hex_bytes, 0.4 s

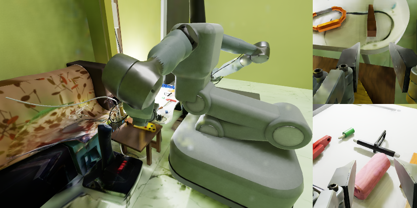R 223 479 1228, -90 44 8, 4 -9 99, 41. L 9 521 798, 27 60 75, 94 0 -34, 30. Camera 567, 0 46 89, 100 1 0

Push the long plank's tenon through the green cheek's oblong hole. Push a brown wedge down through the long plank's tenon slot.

65392779A530773A1A977800800800800800800B52
